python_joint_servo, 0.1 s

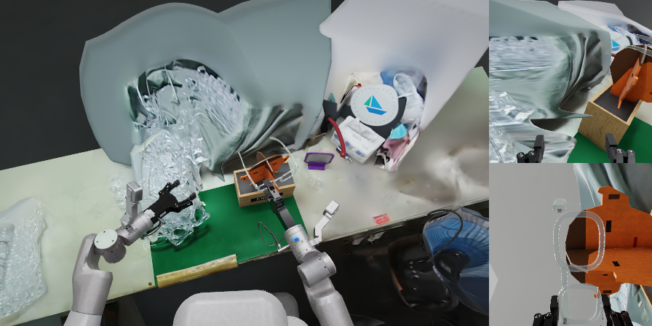R joints -22 10 -12 -126 97 7 -13, 435 -96 220, 92 39 -2, -2 -1 -100, 46. L joints 4 40 6 -105 -45 21 -31, 470 154 158, 66 -72 -19, -68 -69 24, 70. Camera 73 -12 1133, 44 -2 -90, -6 -100 -1
right.servo_j([-0.379, 0.170, -0.207, -2.194, 1.699, 0.126, -0.224])
right.gripper.move(0.046)
left.servo_j([0.071, 0.694, 0.097, -1.840, -0.786, 0.371, -0.543])
left.gripper.move(0.070)

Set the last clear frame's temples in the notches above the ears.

right.servo_j([-0.391, 0.176, -0.207, -2.155, 1.694, 0.132, -0.183])
right.gripper.move(0.000)
